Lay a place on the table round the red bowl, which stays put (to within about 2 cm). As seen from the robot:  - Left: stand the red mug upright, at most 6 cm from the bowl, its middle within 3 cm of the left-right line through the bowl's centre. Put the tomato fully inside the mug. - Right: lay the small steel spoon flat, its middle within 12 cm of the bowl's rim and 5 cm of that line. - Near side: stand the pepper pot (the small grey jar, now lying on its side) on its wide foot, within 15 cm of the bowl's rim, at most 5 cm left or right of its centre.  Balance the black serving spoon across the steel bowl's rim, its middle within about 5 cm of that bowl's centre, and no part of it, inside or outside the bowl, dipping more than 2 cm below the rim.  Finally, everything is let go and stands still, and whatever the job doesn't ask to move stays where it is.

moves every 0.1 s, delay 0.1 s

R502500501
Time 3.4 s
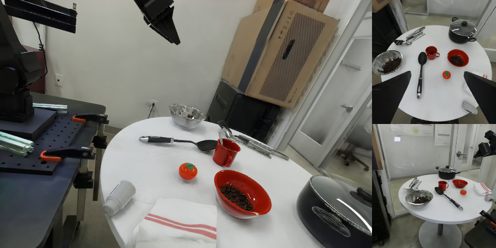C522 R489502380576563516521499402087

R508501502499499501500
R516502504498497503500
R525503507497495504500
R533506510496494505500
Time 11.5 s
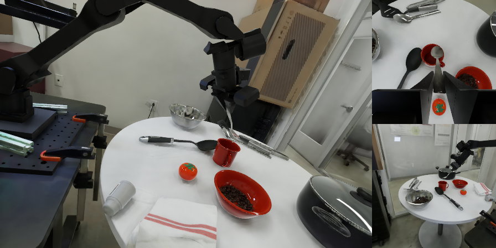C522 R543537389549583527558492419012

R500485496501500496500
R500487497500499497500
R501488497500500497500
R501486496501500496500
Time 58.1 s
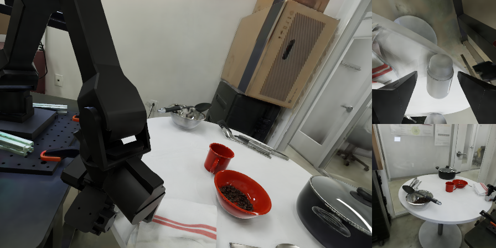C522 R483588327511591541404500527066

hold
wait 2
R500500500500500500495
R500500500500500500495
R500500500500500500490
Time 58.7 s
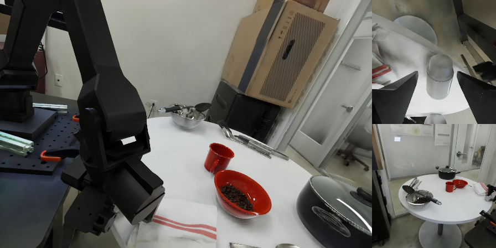C522 R483588327511591541404500527061

R500500500500500500490
R500500500500501500490
R500500500500500500490
R500500500500500500490
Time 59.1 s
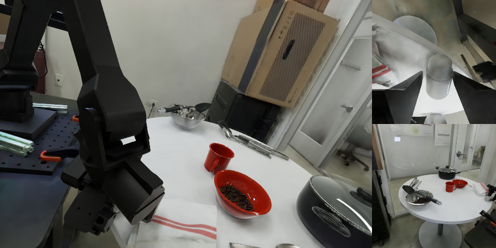C522 R483588327511591541404499527043

R501500500500500499490
R501500500500500499495
R499500500500500500495
R501494500499500500490
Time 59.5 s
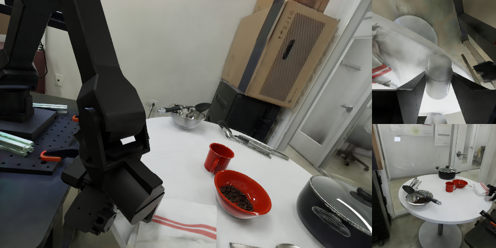C522 R483588327512591541404500527036

R502489501500500500495
R503486501500500500495
R502486501500500500495
R503485502500500500505
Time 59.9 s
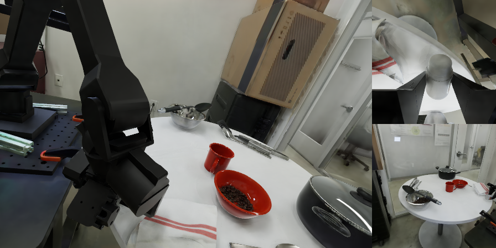C522 R484584327511591540404500527035

R503485502
R504485502
R504485501
R503485501
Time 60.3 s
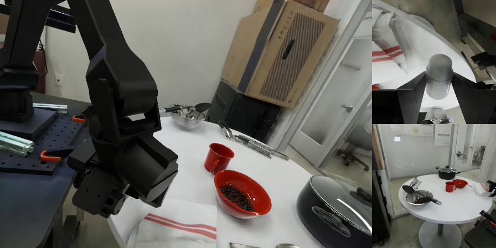C522 R485578328511591540404500527035

R502489501
R503489501
R504487501
R504486502
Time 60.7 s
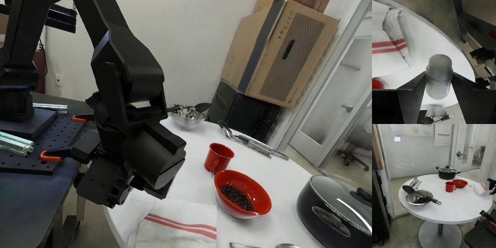C522 R486574328511591540404500527035

R503492502
R501497501
hold
hold
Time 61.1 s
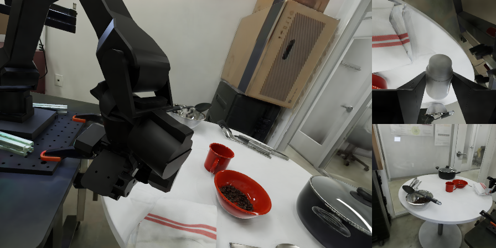C522 R487571329511591541404500527035

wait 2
R501500499499499499500
R505503499496496496500
R509506499493491493500
R514507498489486490500
R519508498485483487500
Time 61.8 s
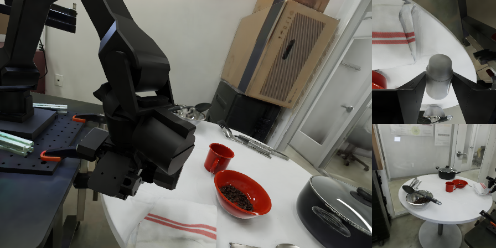C522 R489572329514592536402507519035

R523508499482480485500
R527506499480478483500
R529502500478476482500
R532498501476476482500
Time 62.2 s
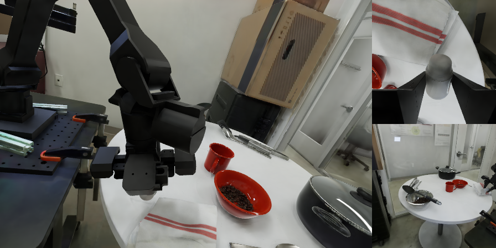C522 R499575328527595518405529487035

R532495503475476482500
R531492505475477482500
R530488508475479482500
R527484509475481483500
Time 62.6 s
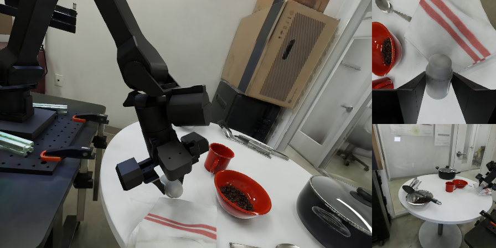C522 R511573330547588500426540446035

R524482509477483484500
R520481509479486486500
R516482510482489488500
R513484509485491490500
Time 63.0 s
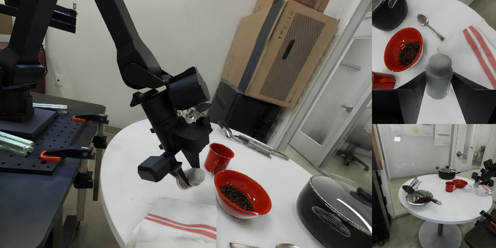C522 R521566334566574488449533421035

R509489507489493493500
R505492503493496496500
R501497502497499499500
hold
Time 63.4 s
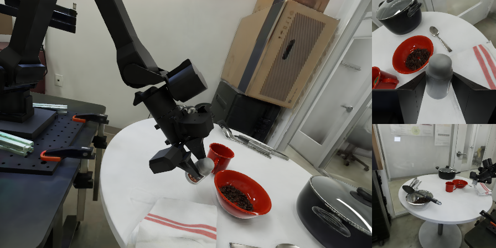C522 R524562336574566485459526413035

hold
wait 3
R501501500
R503504501498499498500
R506509502496497496500
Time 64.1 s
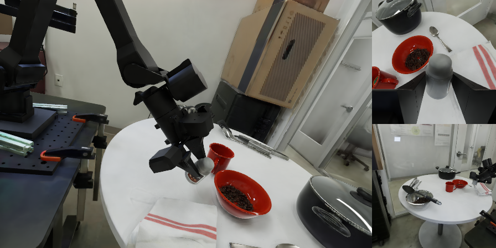C522 R524562336574566484459526413035

R508514504494496495500
R508518505492496495500
R507519507490496494500
R505519508490496493500
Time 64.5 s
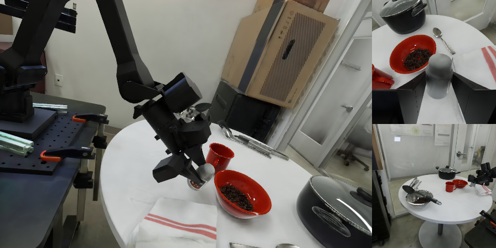C522 R527568338579559483465520409035

R503519509489496493500
R501518509489496493500
R498516509490496493500
R496513508491497493500
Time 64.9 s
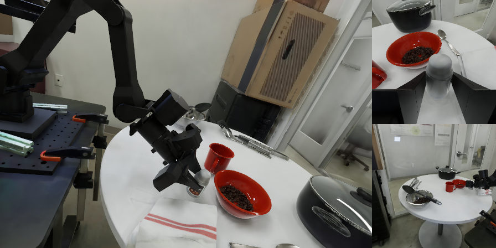C522 R528575342585548480472510405035

R495510508492497494500
R495507506493498495500
R495505505495498496500
R496503503497499498500
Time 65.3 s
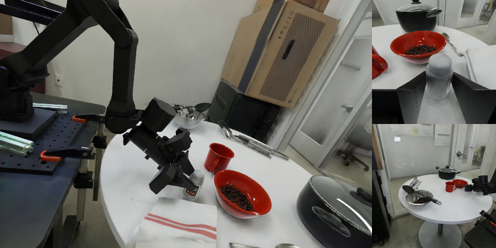C522 R526579345590539479476502403035

R499501501
hold
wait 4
R500502500
R499505500
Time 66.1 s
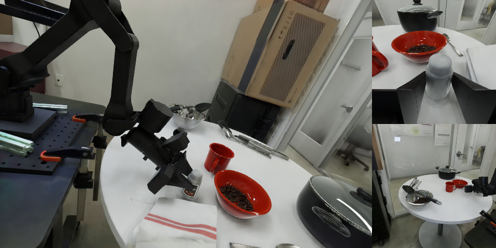C522 R525579345590537479477500403035

R500504500
R500504500
R500504500
R500505500
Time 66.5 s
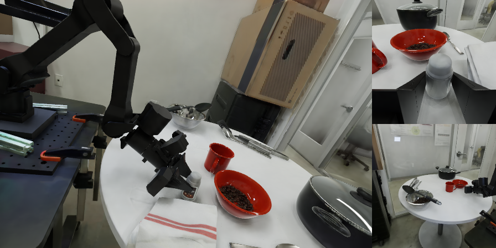C522 R525581345590538479477500403035

R500504500
hold
hold
hold
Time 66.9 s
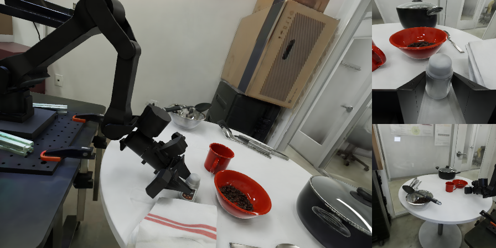C522 R525582345590538479477500403035

hold
R500499500500500500533
R500499500500500500533
R496495501500500500522
R491491502
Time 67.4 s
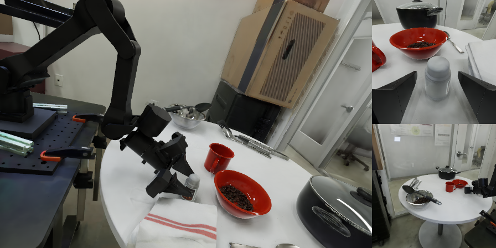C522 R525582345590537479477500403068

R489489502
R489490503
R490490503
R489490503
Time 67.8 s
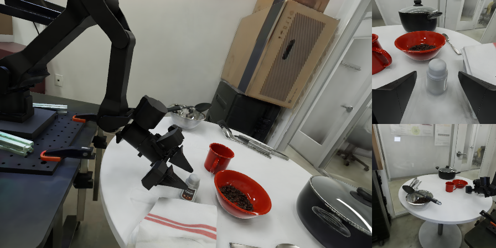C522 R521577346590537479477500403068

R493494502
R492494501
R491492501
R489490503
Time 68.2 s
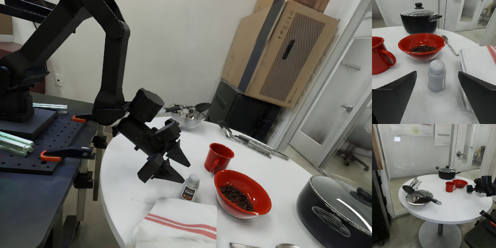C522 R518574347590537479477500403068

R490489502
R489490503
R489491503
R492494502
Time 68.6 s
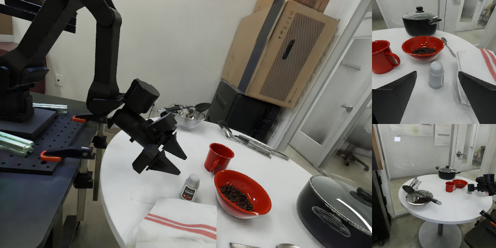C522 R514570348590537479477500403068

R497498501
hold
hold
hold
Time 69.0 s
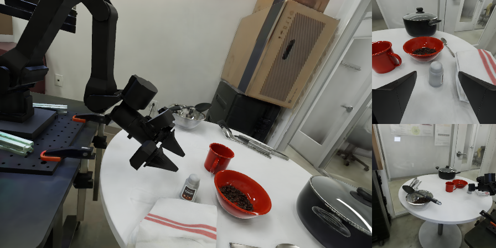C522 R513568348590537479477500403068

hold
hold
hold
hold
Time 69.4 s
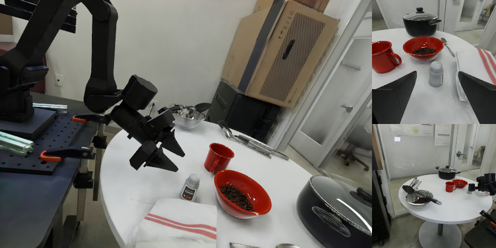C522 R513569348590537479477500403068

hold
hold
hold
hold
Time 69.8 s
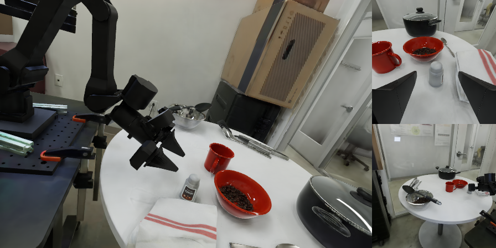C522 R513568348590537479477500403068

hold
hold
hold
hold
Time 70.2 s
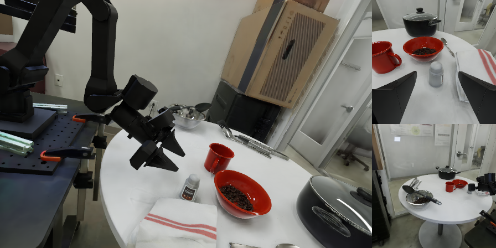C522 R513568348590537479477500403068

done
